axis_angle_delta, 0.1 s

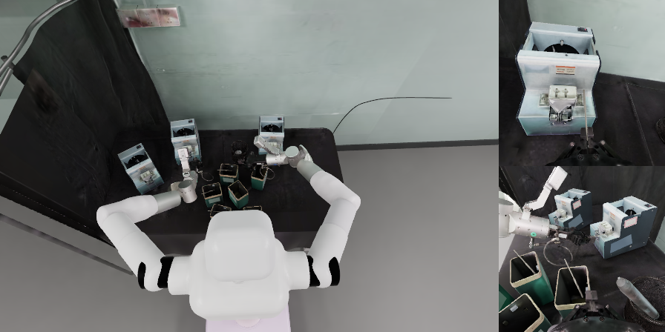R 536 -2 160, 13 92 -37, 98 -17 -7, 0. L 588 224 89, 89 2 -46, 11 -98 17, 1. Camera -128 -20 1319, 48 -2 -88, -1 -100 1

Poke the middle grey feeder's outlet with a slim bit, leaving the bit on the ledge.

right position: 0.0 0.0 0.0
left position: 0.2 0.1 -0.4; rotation: -0.56 0.36 -0.75 0.7; gripper: 0.0
